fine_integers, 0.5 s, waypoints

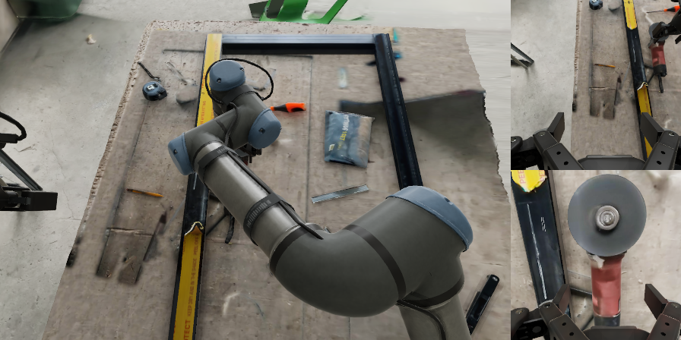R 688 63 109, 0 0 -100, -3 -100 0, 87. L 369 356 435, 48 1 -88, -1 -100 -2, 87. Camera 75 -35 1014, 54 4 -84, 6 -100 0
68771,6290,10876,31386,-485,47,8726,36939,35625,43455,-30253,183,-7781,8725

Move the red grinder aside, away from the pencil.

68714,5865,2678,31398,-191,-92,8726,36939,35624,43456,-30253,183,-7782,8726
